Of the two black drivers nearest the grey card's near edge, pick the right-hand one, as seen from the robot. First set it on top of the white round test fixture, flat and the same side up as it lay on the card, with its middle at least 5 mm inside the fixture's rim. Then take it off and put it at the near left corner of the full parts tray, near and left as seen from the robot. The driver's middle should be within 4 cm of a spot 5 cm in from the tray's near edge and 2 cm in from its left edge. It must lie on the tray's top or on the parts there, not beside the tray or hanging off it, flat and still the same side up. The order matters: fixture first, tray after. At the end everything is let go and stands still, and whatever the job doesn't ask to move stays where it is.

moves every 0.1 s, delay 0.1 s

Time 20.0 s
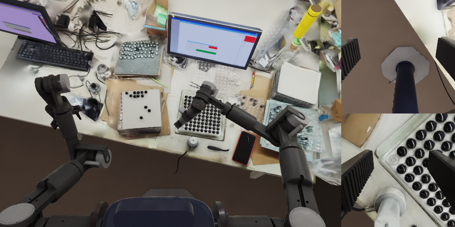C568 R513813362487598515577501564063e600742324 L386792350499600493575506566075e408767308

R500474503501500500506
R500492503
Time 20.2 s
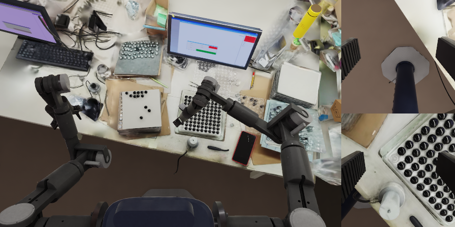C568 R513803364486598516577501564073e600738325 L386792350499600493575506566075e408767308

hold
hold
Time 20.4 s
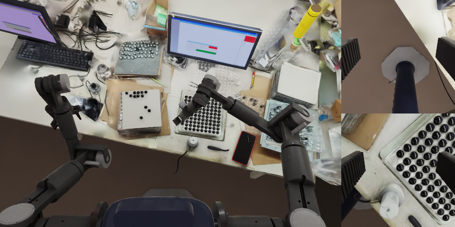C568 R513803364486598516577501564073e600737326 L386792350499600493575506566075e408767308

hold
hold
